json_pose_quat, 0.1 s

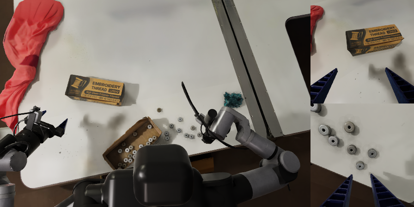R 241 -293 59, 1 0 -100, 64 -77 1, 39. L 339 417 222, 74 -31 -60, -39 -92 -1, 103. Camera 71 -1 1221, 29 -2 -96, -5 -100 1
{"right": {"position": [0.241, -0.293, 0.059], "rotation": [0.002, 0.940, 0.341, 0.003], "gripper": 0.039}, "left": {"position": [0.339, 0.417, 0.222], "rotation": [0.087, 0.875, -0.179, 0.440], "gripper": 0.103}}

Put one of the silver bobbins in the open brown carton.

{"right": {"position": [0.239, -0.293, 0.053], "rotation": [0.001, 0.940, 0.341, 0.001], "gripper": 0.038}}
